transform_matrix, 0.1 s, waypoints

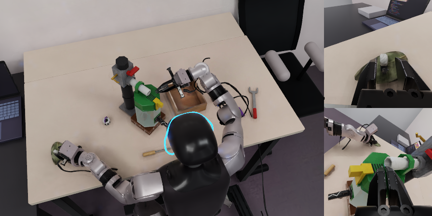R 333 2 232, -7 96 -27, 86 20 47, 0. L 307 432 26, 60 75 -27, 78 -62 0, 27. Camera -237 159 1067, 50 -15 -85, -29 -96 0
right matrix: -0.507 0.859 -0.074 0.333 0.200 0.201 0.959 0.002 0.838 0.471 -0.274 0.232; gripper: 0.000
left matrix: 0.169 0.782 0.600 0.307 0.209 -0.623 0.754 0.432 0.963 -0.002 -0.269 0.026; gripper: 0.027

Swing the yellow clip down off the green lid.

right matrix: -0.509 0.858 -0.063 0.334 0.196 0.187 0.963 0.000 0.838 0.478 -0.263 0.234
left matrix: 0.160 0.777 0.608 0.299 0.206 -0.629 0.750 0.419 0.965 0.005 -0.261 0.048
